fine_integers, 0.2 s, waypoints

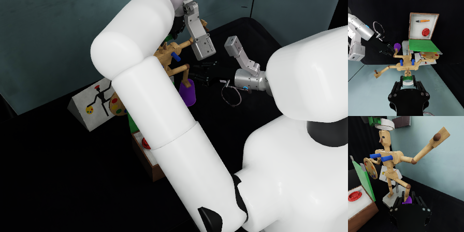R 558 -69 143, 76 61 -25, 64 -77 7, 26. L 537 37 344, 34 0 -94, -9 100 -3, 35. Camera -246 435 1118, 55 -29 -79, -46 -89 1
55823,-6912,14322,-20746,-8117,-16510,2597,53735,3666,34392,-1370,27902,-245,3499

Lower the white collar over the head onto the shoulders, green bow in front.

55839,-6933,14309,-20756,-8142,-16508,2627,53321,3745,33924,-1332,28038,-598,2448
